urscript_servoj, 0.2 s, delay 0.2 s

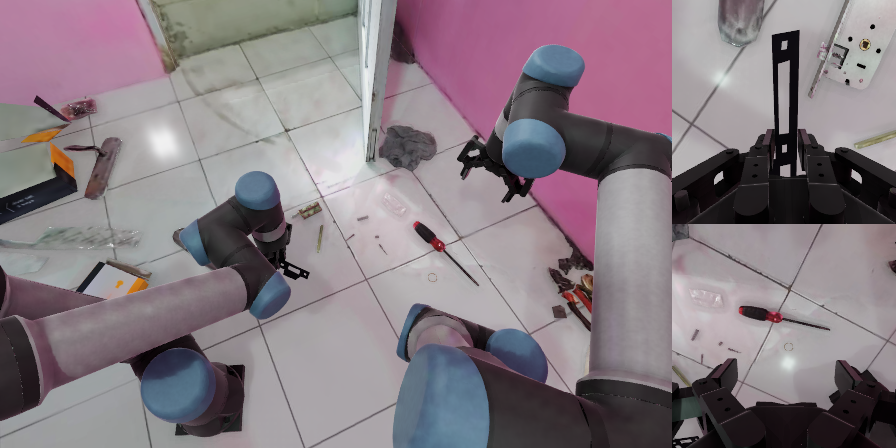R joints -205 -116 116 -90 -89 18, 332 -307 314, -1 2 -100, -68 -74 -1, 85. L joints -232 -105 142 -127 -90 -112, 293 148 109, -1 0 -100, 87 -50 0, 21. Camera -122 30 956, 51 -3 -86, -6 -100 0
servoj([-3.5789, -2.0268, 2.0331, -1.5636, -1.5528, 0.3069]) # right
rq_move(0) # right
servoj([-4.0469, -1.8262, 2.4786, -2.2253, -1.5745, -1.9559]) # left
rq_move(191) # left

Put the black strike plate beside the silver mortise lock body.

servoj([-4.0477, -1.6385, 2.5623, -2.4967, -1.5739, -1.9569]) # left
rq_move(255) # left
